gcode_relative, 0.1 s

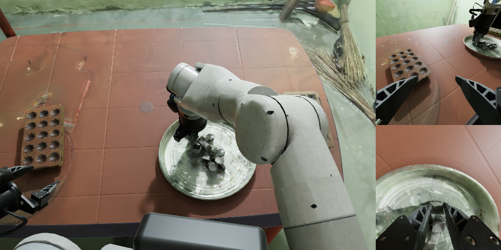R 468 49 17, 0 0 -100, 87 -50 0, 24. L 251 412 103, 75 -29 -59, -36 -93 1, 82. Camera 5 2 856, 51 7 -85, 14 -99 0

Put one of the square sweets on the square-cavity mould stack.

T1 G91 G1 X-0.5 Y0.0 Z5.1 A0.0 B0.0 C0.0 S0.0
